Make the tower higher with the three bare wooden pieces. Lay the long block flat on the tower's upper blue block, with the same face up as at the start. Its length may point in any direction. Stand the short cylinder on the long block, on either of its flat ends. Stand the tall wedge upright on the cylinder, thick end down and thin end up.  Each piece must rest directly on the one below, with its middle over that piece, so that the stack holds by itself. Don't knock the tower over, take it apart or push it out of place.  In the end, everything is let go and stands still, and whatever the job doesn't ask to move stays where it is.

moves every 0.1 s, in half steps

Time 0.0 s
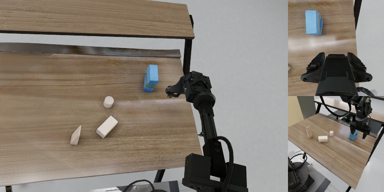C560 R578672346510596528401511496052

R486506492497508503500
R473510485495520506500
R451516476492522506500
R437522468490522505500
R444520469490516505500
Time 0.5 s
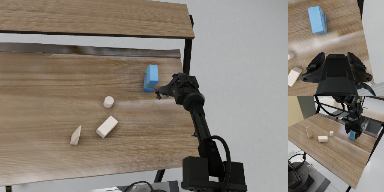C560 R569675343510597522401507513052

R441516472493514504500
R438518469493520504500
R438520466492516506500
R437520465493516504500
R435522464492520506500
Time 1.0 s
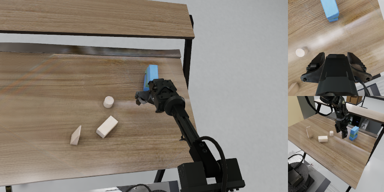C560 R554680336508599515405503532052

R437522465492514506500
R438524466490516505500
R435526464490520505500
R437526465490516505500
R445528468490514505500
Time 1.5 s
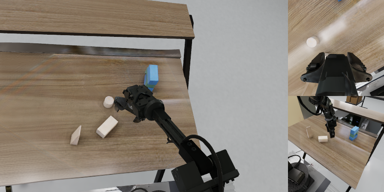C560 R540685330505599509411501546052

R454526470490514505500
R464522474492512503500
R470518480494510503500
R474514484494510503500
R485512486496506502500
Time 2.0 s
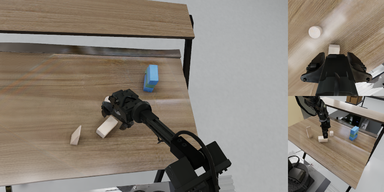C560 R532688325503600504416501554052

R490512490496508502500
R491514492496510502500
R490516490496510502500
R490514490496510504500
R490514490496510504500
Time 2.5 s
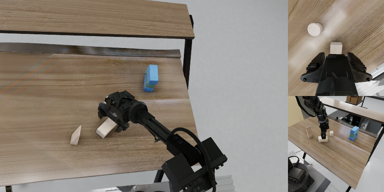C560 R530691324501600501419500559052

R494512492496508502500
R496508493
R498504496
R500502494
R500502494
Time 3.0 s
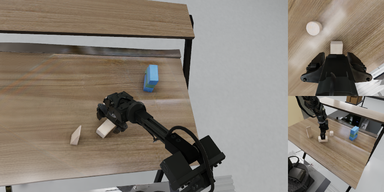C560 R529692324501600500420500560052

R501502496
hold
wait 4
R501506499
R501512501
R503510500
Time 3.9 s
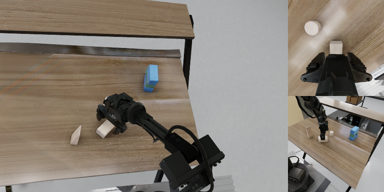C560 R529693323500600500421500561052

R503512500
R503514500500502500500
R504512498
R503512500
R501514501
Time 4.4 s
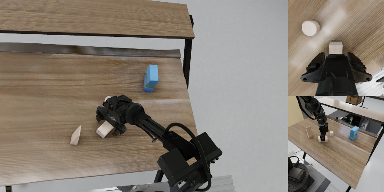C560 R529696323500600500421500561052

R503510500
R503510500
R504514501
R503512500
R503510500
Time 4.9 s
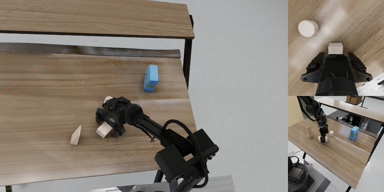C560 R529698323500600500421500561052

R503510500
R503508500
R503504500
hold
hold
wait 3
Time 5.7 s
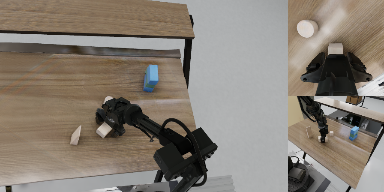C560 R529699323500600500421500561052

R501502501500500500465
R501500501500500500465
R500500500500500500478
R500500500500500500488
R500500500500500500488
R500500500500500500488
R500482500
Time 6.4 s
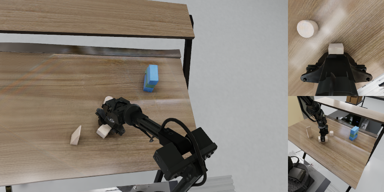C560 R529699323500600500421500561030

R500464500
R507434513500492500490
R514408526504482501490
R530408556507476504490
R545416575509472505490
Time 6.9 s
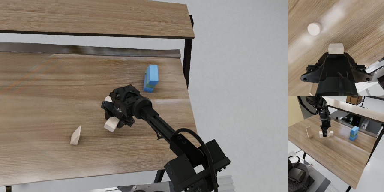C560 R533685327502600496413504548030

R553442578507480501490
R550460569504486501490
R547470564504484501490
R549478562501482501490
R549478562500484500490
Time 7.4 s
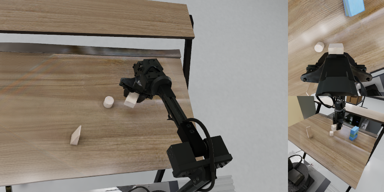C560 R544676343501600499405501531030

R549480562501484499490
R550482561501482499490
R551482562500482500490
R551482562501484501490
R534490537501494501490
